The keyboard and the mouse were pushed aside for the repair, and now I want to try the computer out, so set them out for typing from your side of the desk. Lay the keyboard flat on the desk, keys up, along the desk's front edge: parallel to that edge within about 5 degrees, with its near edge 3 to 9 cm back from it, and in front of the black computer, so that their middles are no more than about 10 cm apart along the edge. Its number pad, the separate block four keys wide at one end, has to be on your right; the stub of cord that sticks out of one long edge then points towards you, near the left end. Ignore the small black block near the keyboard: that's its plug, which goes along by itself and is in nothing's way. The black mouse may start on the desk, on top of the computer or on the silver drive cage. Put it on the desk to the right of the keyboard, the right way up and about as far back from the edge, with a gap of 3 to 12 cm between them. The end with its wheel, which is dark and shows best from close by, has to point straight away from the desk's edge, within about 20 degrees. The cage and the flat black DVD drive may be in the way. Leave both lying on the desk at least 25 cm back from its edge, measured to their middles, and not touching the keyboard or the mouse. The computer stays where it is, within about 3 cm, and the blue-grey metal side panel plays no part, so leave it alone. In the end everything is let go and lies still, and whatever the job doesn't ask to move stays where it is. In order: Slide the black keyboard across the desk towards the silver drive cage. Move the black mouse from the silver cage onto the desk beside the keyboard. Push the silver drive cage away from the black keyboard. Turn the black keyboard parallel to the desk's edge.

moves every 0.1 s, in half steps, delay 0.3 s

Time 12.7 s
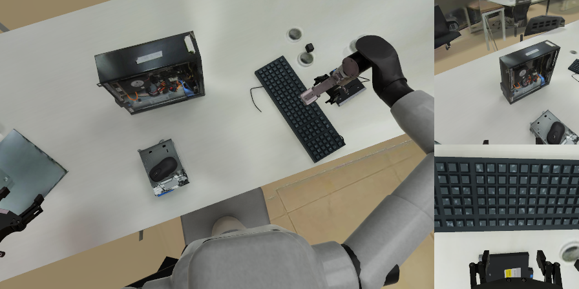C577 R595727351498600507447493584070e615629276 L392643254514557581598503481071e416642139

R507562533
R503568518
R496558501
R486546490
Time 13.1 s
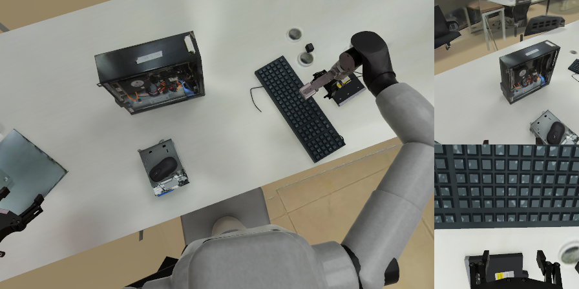C577 R596734358498600507447493584070e607634282 L392643254514557581598503481071e416642139

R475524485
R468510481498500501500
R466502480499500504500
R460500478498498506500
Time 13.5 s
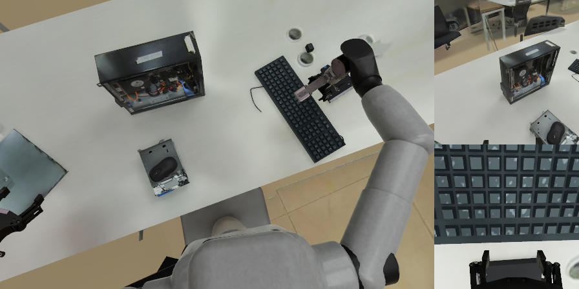C577 R595745359499600507447493585070e602641285 L392643254514557581598503481071e416642139

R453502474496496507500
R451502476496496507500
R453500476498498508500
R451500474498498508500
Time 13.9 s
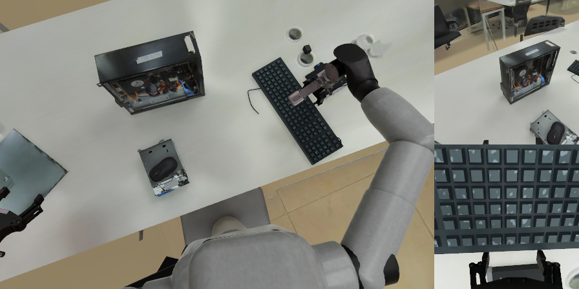C577 R589746355497600506448493585070e604639284 L392643254514557581598503481071e416642139

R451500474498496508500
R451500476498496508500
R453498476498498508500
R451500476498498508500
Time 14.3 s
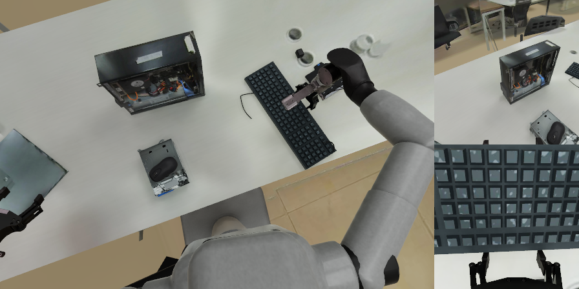C577 R582746351494600505447493584070e606638283 L392643254514557581598503481071e416642139

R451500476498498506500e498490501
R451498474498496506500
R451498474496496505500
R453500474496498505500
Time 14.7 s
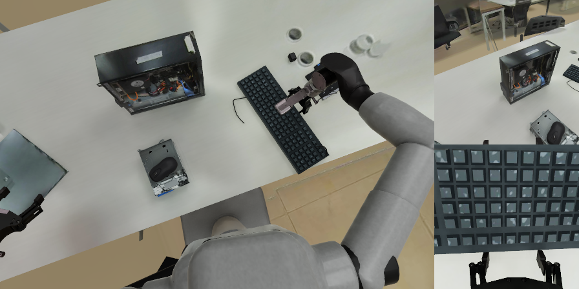C577 R574746346490599504446492584071e607637282 L392643254514557581598503481071e416642139

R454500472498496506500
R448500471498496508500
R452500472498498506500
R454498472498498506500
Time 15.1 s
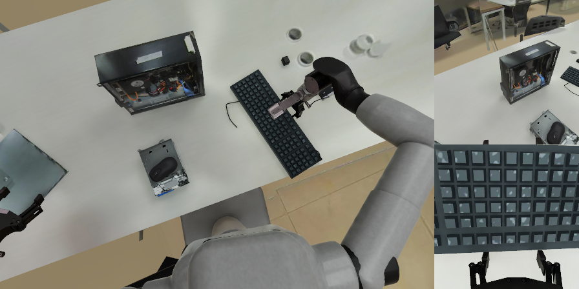C577 R568746343489599502446492584071e607636283 L392643254514557581598503481071e416642139

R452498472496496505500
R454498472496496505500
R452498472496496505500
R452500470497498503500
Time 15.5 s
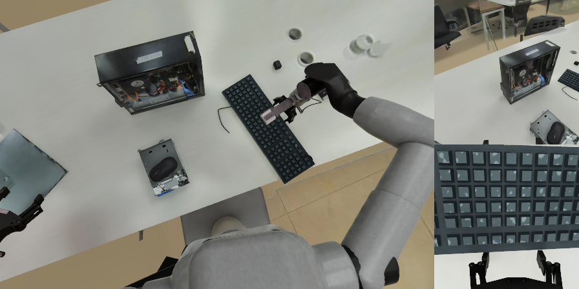C577 R559746337486599502445491583071e607635282 L392643254514557581598503481071e416642139

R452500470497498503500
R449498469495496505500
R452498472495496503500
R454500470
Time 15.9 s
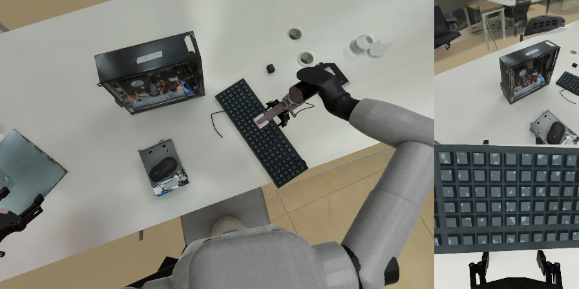C577 R552746332484599500444491583071e606635283 L392643254514557581598503481071e416642139

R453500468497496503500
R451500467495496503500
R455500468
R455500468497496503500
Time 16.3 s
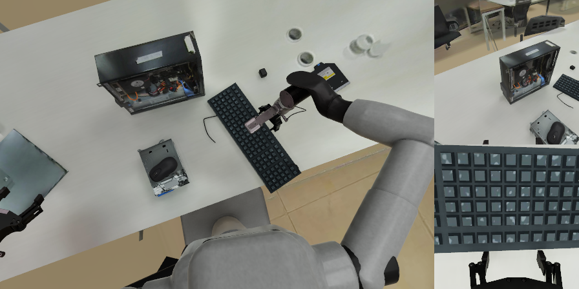C577 R546746328484599498444492582071e604635284 L392643254514557581598503481071e416642139

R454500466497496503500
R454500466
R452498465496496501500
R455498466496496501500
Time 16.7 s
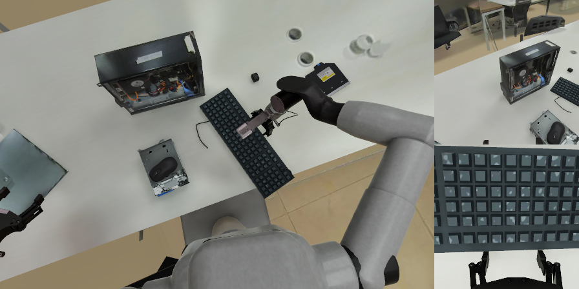C577 R537746323483599496442493581071e601636286 L392643254514557581598503481071e416642139

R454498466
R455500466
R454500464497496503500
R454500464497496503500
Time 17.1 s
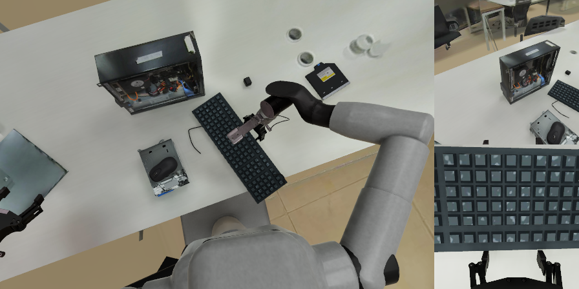C577 R530745318484599495442494581071e598636287 L392643254514557581598503481071e416642139

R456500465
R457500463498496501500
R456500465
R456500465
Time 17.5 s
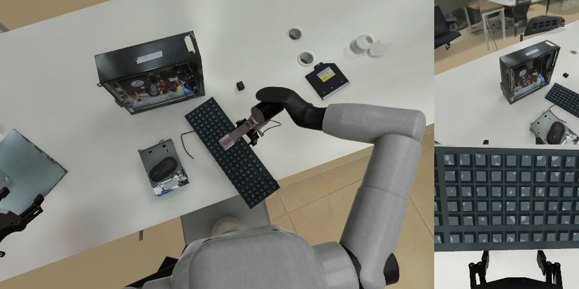C577 R523745313483598495441494581071e595637289 L392643254514557581598503481071e416642139

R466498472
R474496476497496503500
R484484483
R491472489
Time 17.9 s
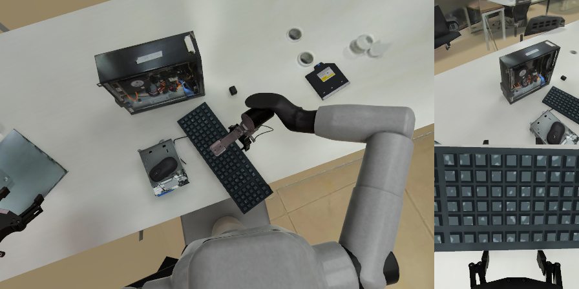C577 R516745308484598494440495580071e591638290 L392643254514557581598503481071e416642139

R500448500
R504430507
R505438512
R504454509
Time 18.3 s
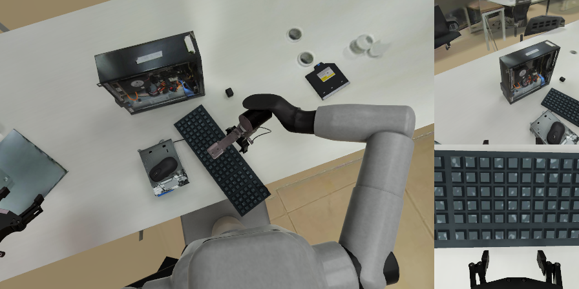C577 R514743306483598493439495579071e591637290 L392643254514557581598503481071e416642139

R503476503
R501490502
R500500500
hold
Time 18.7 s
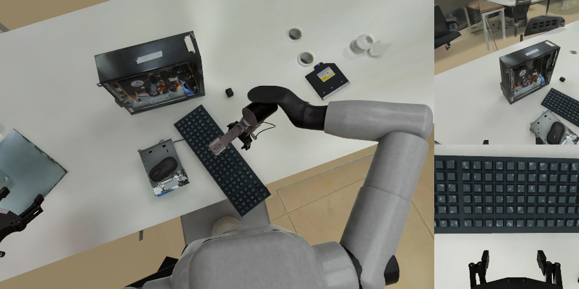C577 R515731307482598493439495579071e595631289 L392643254514557581598503481071e416642139

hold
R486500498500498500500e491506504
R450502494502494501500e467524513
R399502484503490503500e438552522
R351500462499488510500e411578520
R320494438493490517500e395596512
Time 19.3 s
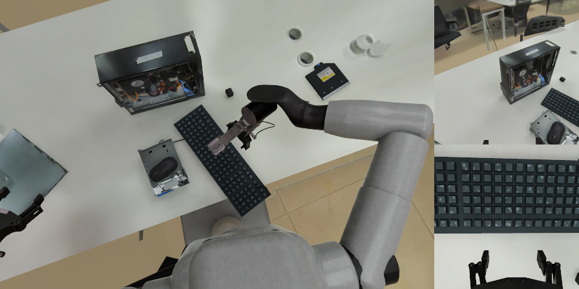C577 R513730307483598493438495578071e592633290 L392643254514557581598503481071e416642139

R312484417488496520500e389608495
R319476405481502522500e391608479
R344470406475506522500e405596467
R383472423474508518500e427576465
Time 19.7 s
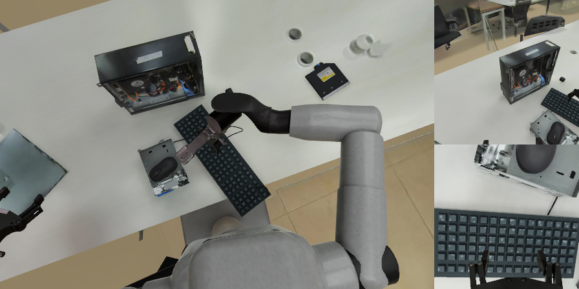C577 R483729300476597492433490574071e576647292 L392643254514557581598503481071e416642139

R431482449482508512500e456546473
R473494478493504504500e482520489
R495500496
hold
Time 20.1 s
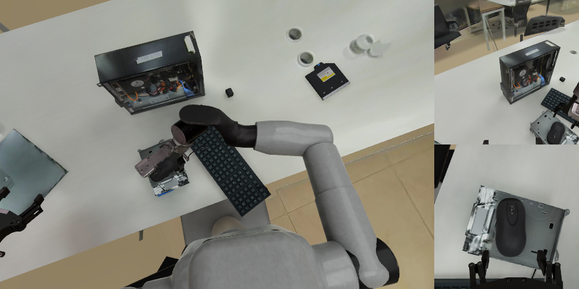C577 R455723283463591479437492578071e559664288 L392643254514557581598503481071e416642139

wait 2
R494506498
R491512495
R484526489
R480536484e480500496
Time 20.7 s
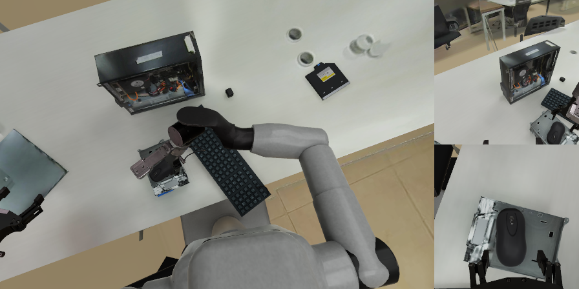C577 R453723282462590478438493578071e557666286 L392643254514557581598503481071e416642139

R482540482e480500496
R486540492
R490536493
R492534491
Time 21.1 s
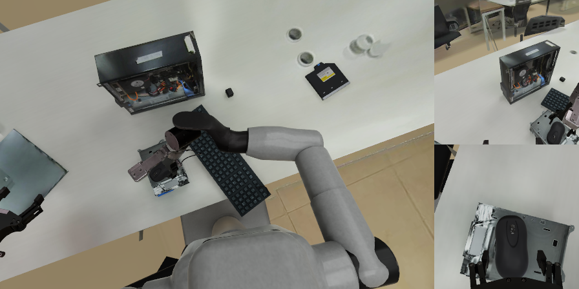C577 R450728280462590478438493579071e554667285 L392643254514557581598503481071e416642139

R495524496
R497516497
R498508499500500500470
R501504498500500500470
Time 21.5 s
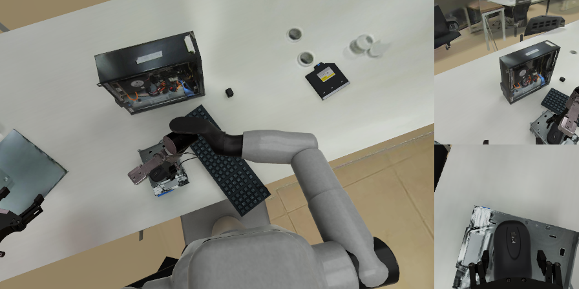C577 R448735278462590478438493578071e552669283 L392643254514557581598503481071e416642139

R500502500500500500480
R500500500500500500485
R500500500500500500485
R500500500500500500485
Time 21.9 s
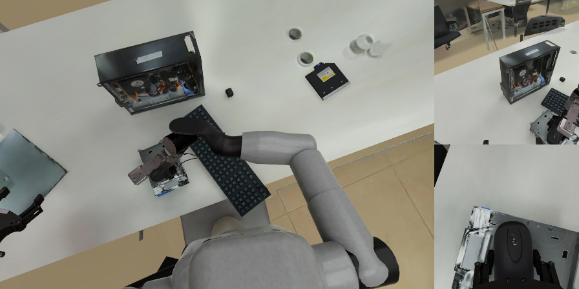C577 R448736278462590478438493578057e551669283 L392643254514557581598503481071e416642139

R504484501
R505468504
R510436509
R515414513e520448531
R511424513e517450528
R508448515
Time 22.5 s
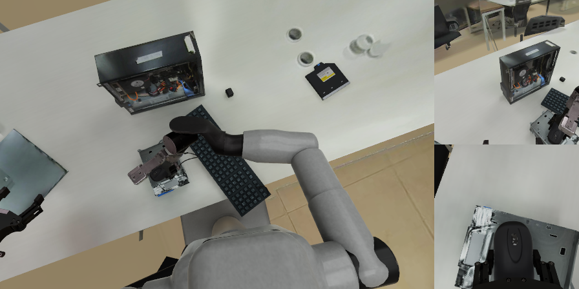C577 R449732278463590477438494579057e552667284 L392643254514557581598503481071e416642139

R505476504
R499490502
hold
hold
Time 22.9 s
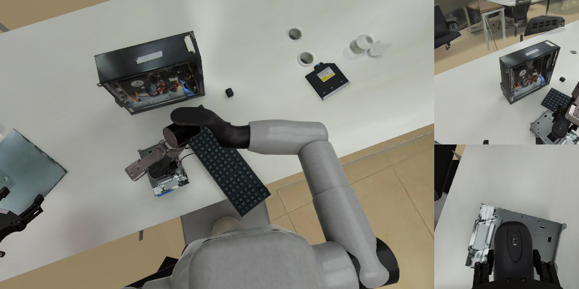C577 R451720280463590478438494579057e555660288 L392643254514557581598503481071e416642139

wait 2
R502498501e504498501
R505502505501500502490e510496503
R511506512503502503490e521490506
R518512518505504505490e531486509
R523514521504504507490e538482511
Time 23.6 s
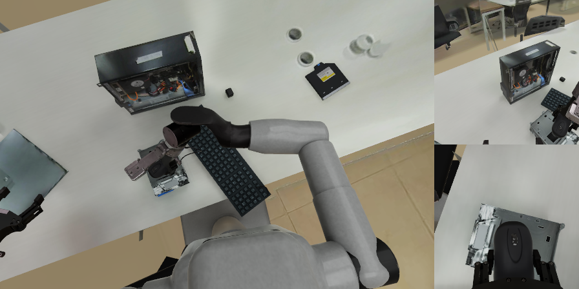C577 R451719280462590478438493579057e556659289 L392643254514557581598503481071e416642139

R532518526504506507490e547478511
R537518531504510509490e555472512
R545518534502514509490e562468509
R552516538501520511490e567466507
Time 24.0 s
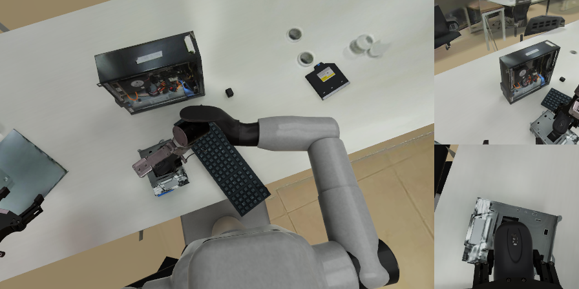C577 R454721283458589480441490580057e561657290 L392643254514557581598503481071e416642139

R557514539499524512490e572464502
R566514544497530510490e576462497
R573514550497538510490e577460491
R582512555497544512490e581460486
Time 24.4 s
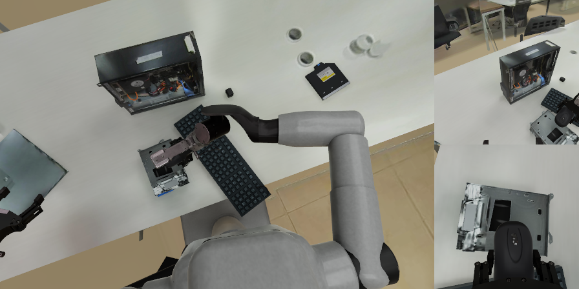C577 R463724290447584487453485587057e575650292 L392643254514557581598503481071e416642139

R594510558495550509490e581460477
R603510561494558507490e580462473
R614510560492562506490e578464466
R627514557493566504490e576466461
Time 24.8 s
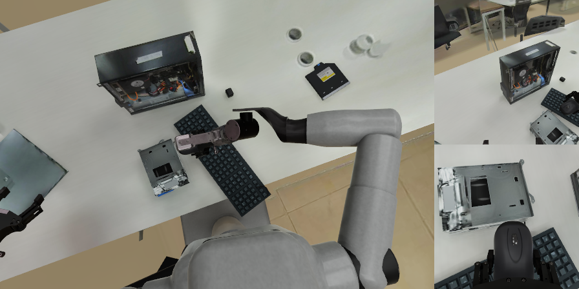C577 R478726301438579501483485597057e590643290 L392643254514557581598503481071e416642139

R637516552492570500490e571470456
R645520537490570497490e565476454
R649522524491568495490e560480451
R650524507488566490490e554484451
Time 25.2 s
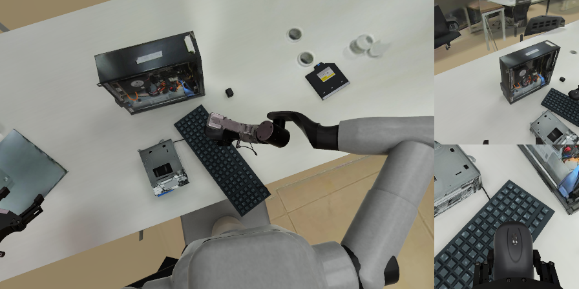C577 R502729313442577526531491595057e606636283 L392643254514557581598503481071e416642139

R642524491488562490490e547488453
R629520479488556490490e542490456
R618520467486550490490e535494458
R597516465488542490490e529496465
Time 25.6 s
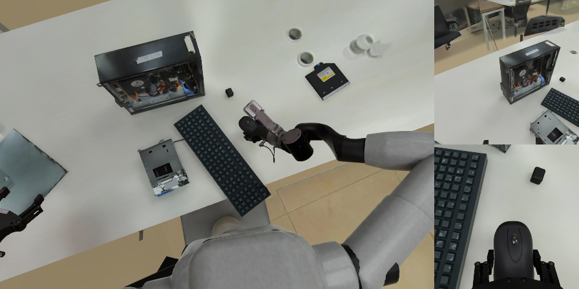C577 R529733318461582542569495572057e617632274 L392643254514557581598503481071e416642139

R577514464490534491490e521498471
R552510469493524494490e514500479
R530506482497514497490e510500488
R512502493498506499490e504500495
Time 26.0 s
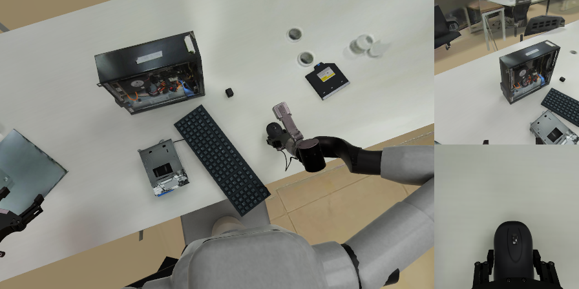C577 R556738311487589545591494540057e625630266 L392643254514557581598503481071e416642139

hold
hold
hold
hold
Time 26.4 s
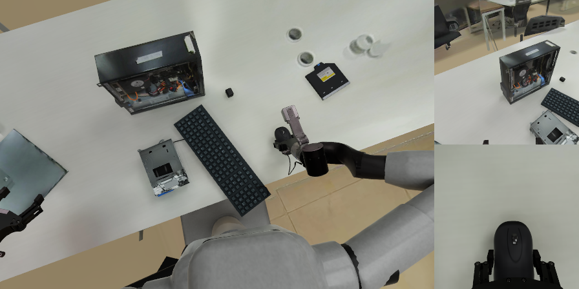C577 R561739308492590543594493532057e626630263 L392643254514557581598503481071e416642139

R501508498
R500518500
R500532500
R502540501e493532509
R503538497e500536500
R504532495
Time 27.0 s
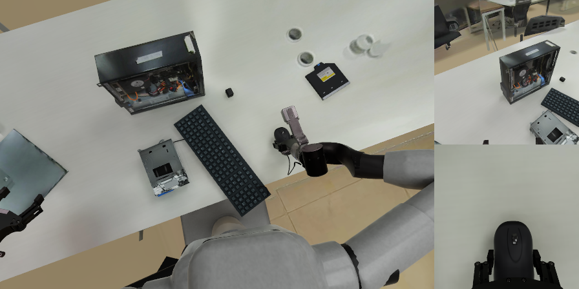C577 R561741308492590543595493532057e626631264 L392643254514557581598503481071e416642139

R503520497
R499510502
R499504502500500500515e507516490
R499502502500500500515e508516488
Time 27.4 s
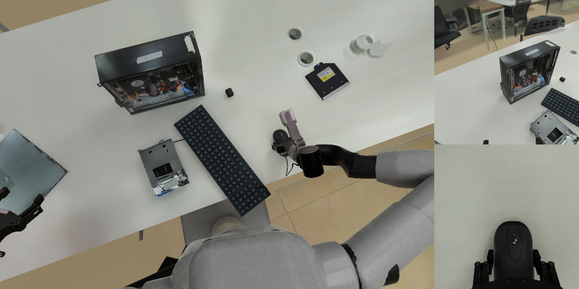C577 R561747308492590543595493532057e625635265 L392643254514557581598503481071e416642139

R504502499500502500511
R504502501
hold
hold
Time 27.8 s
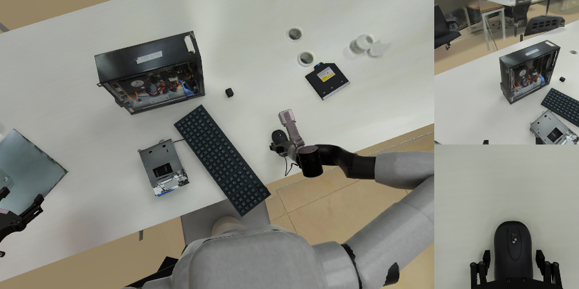C577 R561748308492590543595493532068e625638265 L392643254514557581598503481071e416642139

hold
R502492499
R504480495
R501456490500500500484
R501438490502500501484
R499430489502500501460
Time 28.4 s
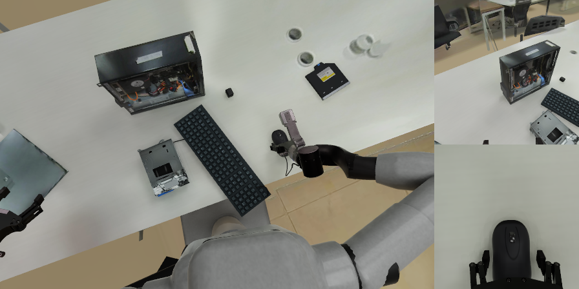C577 R561748307492590543595493532070e626637263 L392643254514557581598503481071e416642139

R499430487502500501464
R498446493501500502460
R499464498501500502473
R500482500502500501487
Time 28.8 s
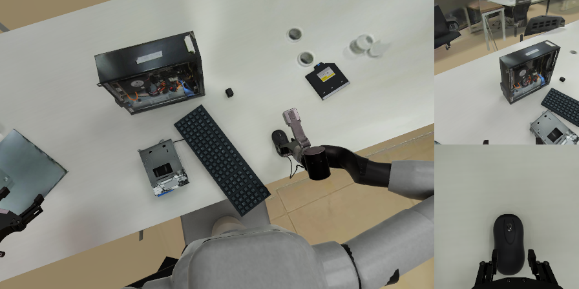C577 R562736304493590542594492532036e630634256 L392643254514557581598503481071e416642139

R498494499
hold
hold
Le500502500
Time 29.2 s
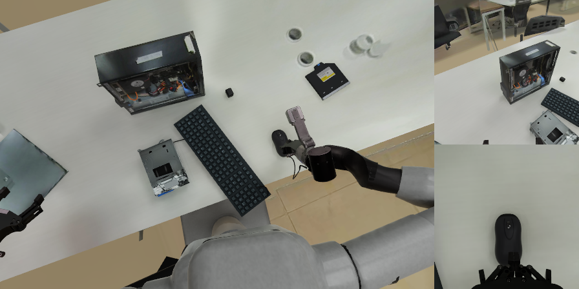C577 R562730304492590543594493532000e633633251 L392643254514557581598503481071e416642139

L501504502501500496500e498506501
L505508505502502492500e496512505
L506512508503504488500e493516509
L507516510504504485500e491522510
L508520515504504480500e490528514
L513522518504506478500e487532517
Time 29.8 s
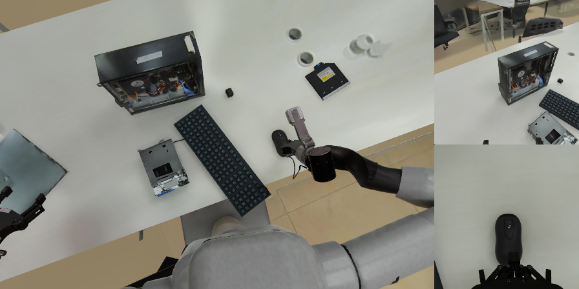C577 R562730304492590543594493532000e633633251 L393644254517556581598499480071e416643139

L519524522505508476500e486534521
L524526526506510473500e485538525
L527526530506512471500e482540528
L532528534504514470500e481540532
